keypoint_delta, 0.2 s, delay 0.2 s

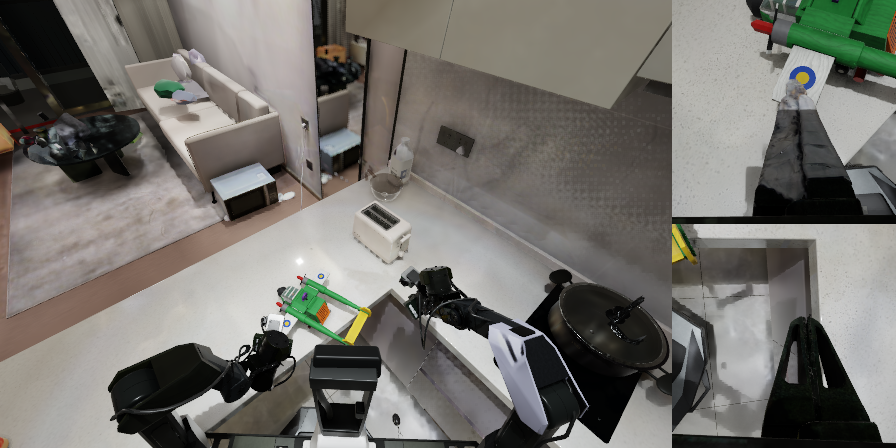R 227 760 428, -18 79 59, 84 -20 51, 0. L -173 811 353, 1 56 83, 98 15 -11, 0. Camera 966, 0 72 70, 100 0 0

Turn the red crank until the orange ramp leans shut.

R587477477532485530536483521 L439411511479507495479508490
